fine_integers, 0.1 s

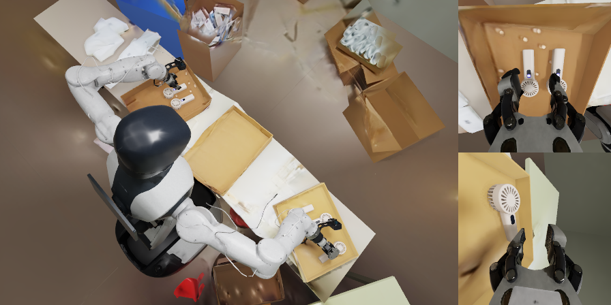R 364 -754 115, 11 -91 -41, -17 -42 89, 43. L 405 445 116, 36 -7 -93, -16 -99 1, 55. Camera 72 -350 1423, 20 21 -96, 73 -68 0
36371,-75432,11452,19926,-986,2131,4262,40509,44462,11551,30380,-2362,5704,5520

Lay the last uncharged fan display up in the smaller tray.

36477,-75408,13923,19944,-1037,2229,4298,40522,44447,11554,30373,-2364,5705,5568
